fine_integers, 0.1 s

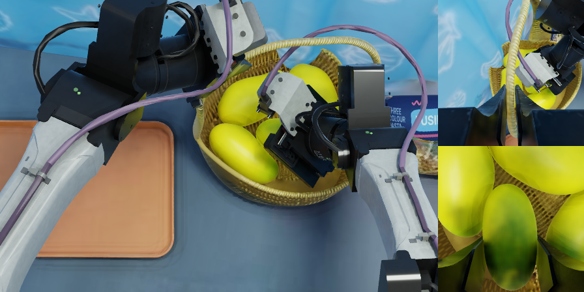R 428 -86 38, 31 57 -77, 91 -41 6, 55. L 449 5 254, 49 -76 -41, -86 -48 -14, 9. Camera 58 -21 1047, 33 5 -94, 14 -99 0
42827,-8579,3783,-22400,-14758,-8608,5475,44889,478,25432,19496,-12617,13648,903

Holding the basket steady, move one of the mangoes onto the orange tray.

41741,-8657,7872,-21005,-13892,-9969,1416,44874,454,25537,19486,-12625,13677,0
